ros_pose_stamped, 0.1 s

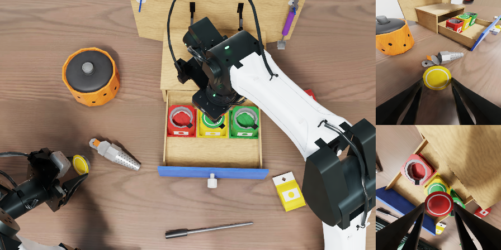R 351 -11 126, 8 6 -99, 72 -70 2, 51. L 230 302 50, 60 -62 -50, -72 -70 0, 51. Camera 11 34 915, 35 2 -94, 1 -100 -2
right_pose: {position: {x: 0.3507, y: -0.0113, z: 0.1264}, orientation: {x: -0.920, y: -0.389, z: -0.049, w: 0.011}}
right_gripper: {position: 0.0511}
left_pose: {position: {x: 0.2297, y: 0.3018, z: 0.0499}, orientation: {x: 0.798, y: -0.337, z: 0.459, w: 0.196}}
left_gripper: {position: 0.0512}

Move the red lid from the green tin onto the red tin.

right_pose: {position: {x: 0.3500, y: 0.0496, z: 0.1066}, orientation: {x: -0.928, y: -0.369, z: -0.056, w: 0.017}}
right_gripper: {position: 0.0463}
left_pose: {position: {x: 0.2296, y: 0.3016, z: 0.0500}, orientation: {x: 0.798, y: -0.337, z: 0.460, w: 0.197}}
left_gripper: {position: 0.0472}
